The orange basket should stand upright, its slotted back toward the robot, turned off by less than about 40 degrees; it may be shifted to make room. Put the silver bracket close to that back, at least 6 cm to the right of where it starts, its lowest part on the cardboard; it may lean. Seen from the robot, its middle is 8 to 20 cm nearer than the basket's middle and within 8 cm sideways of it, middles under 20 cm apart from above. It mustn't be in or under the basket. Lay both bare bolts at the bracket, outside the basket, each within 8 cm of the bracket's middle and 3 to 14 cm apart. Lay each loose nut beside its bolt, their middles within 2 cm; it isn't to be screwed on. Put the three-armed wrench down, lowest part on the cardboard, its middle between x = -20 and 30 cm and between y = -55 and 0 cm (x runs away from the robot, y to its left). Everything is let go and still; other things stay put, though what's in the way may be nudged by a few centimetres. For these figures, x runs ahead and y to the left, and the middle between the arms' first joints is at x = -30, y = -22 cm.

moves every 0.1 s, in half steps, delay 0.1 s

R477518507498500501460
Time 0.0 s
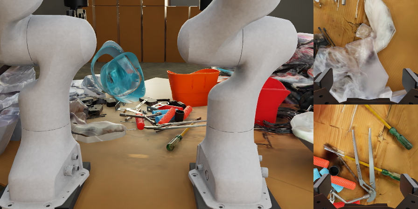C516 R549528502501600499500499400085e548442385 L440525504499600502498502400085e438443384

R455536515498502501460
R433554520498504504460
R419570525498506504462
R416578525495506504472
R435564519497506503482
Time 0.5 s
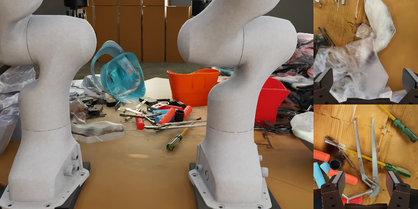C516 R541533505500600499500499400047e548440389 L440525504499600502498502400085e438443384

R435562519497506503492
R432562522498506504500
R423566524497506505500
R436556518497506505500
R435558519497506505500
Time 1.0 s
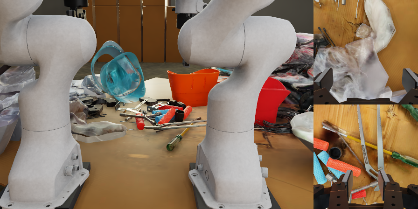C516 R530542508499600498498498400034e548436399 L440525504499600502498502400085e438443384

R430560523497508505500
R420564527497508505500
R430554523497506503500
R429556524495506504500
R426558527497508505500
